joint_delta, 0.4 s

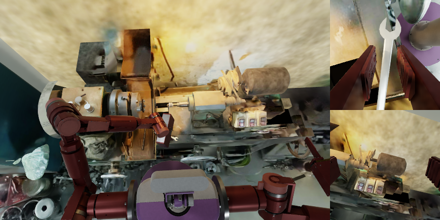R joints 135 15 -26 -115 118 111 28, 175 -483 522, 94 2 -33, 11 -97 23, 92. L joints -58 93 38 -112 -156 34 42, 319 -6 64, -7 -27 -96, -96 27 -1, 21. Camera 62 32 1105, 38 -1 -92, -5 -100 -1

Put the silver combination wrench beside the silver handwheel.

L477617503521499406257479
